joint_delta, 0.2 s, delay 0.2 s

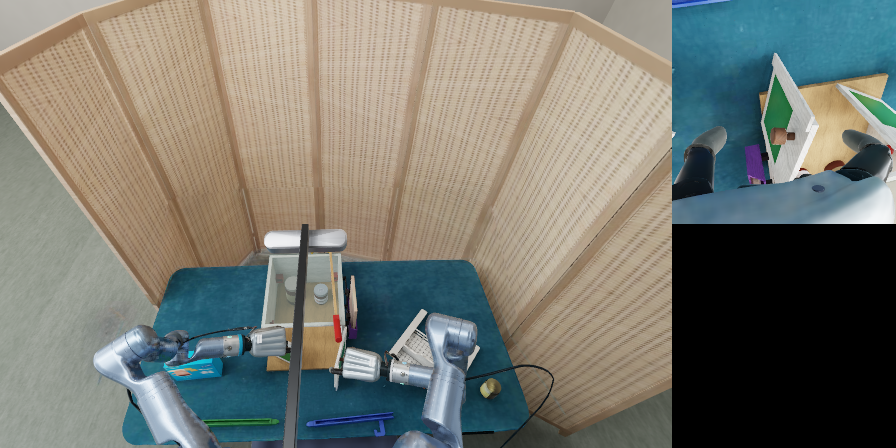R joints 76 -68 -43 -106 -99 92 -36, 278 -87 227, 30 23 -92, 0 97 24, 94, tips 8 76 137, 1 158 143, -13 85 74, -31 81 76, -47 82 64. L joints -65 -54 14 -92 119 65 17, 349 136 225, 34 -11 -93, 0 -99 11, 94, tips -13 68 136, -3 151 148, 13 71 73, 29 75 69, 47 77 66. Camera -111 -37 1283, 69 -1 -73, 0 -100 1

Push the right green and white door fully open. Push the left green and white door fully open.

R507501526413619466557506t500500500i500500500 L425558503407397369392506t500500500i500500500
